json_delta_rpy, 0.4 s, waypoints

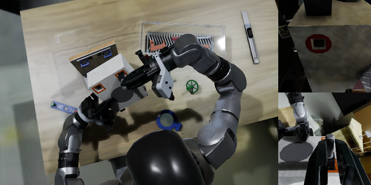R 230 -13 274, 1 96 -29, 60 23 77, 10. L 254 32 166, 16 -86 49, 80 -18 -57, 60. Camera 100 19 931, 15 -8 -99, -46 -89 0

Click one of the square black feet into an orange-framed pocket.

{"right": {"position": {"x": 4.3, "y": -0.8, "z": -2.1}, "rotation": {"roll": 0.0, "pitch": 0.0, "yaw": -0.1}, "grip": 0.00}, "left": {"position": {"x": -0.2, "y": -0.1, "z": -0.1}, "grip": 0.23}}
